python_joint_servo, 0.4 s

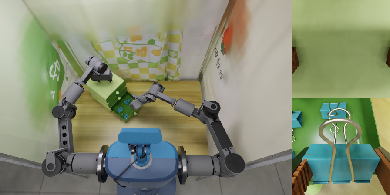R joints 6 106 -46 81 60 21, 448 72 119, 35 37 -86, 69 -72 -3, 43. L joints -25 82 -43 -94 96 -35, 547 280 235, 21 0 -98, 1 -100 0, 68. Camera -116 -37 1232, 47 3 -88, 2 -100 -2
right.servo_j([0.097, 1.850, -0.799, 1.411, 1.051, 0.365])
right.gripper.move(0.043)
left.servo_j([-0.443, 1.429, -0.744, -1.646, 1.677, -0.611])
left.gripper.move(0.068)

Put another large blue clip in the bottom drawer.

right.servo_j([-0.068, 1.965, -0.724, 1.238, 0.915, 0.321])
right.gripper.move(0.032)
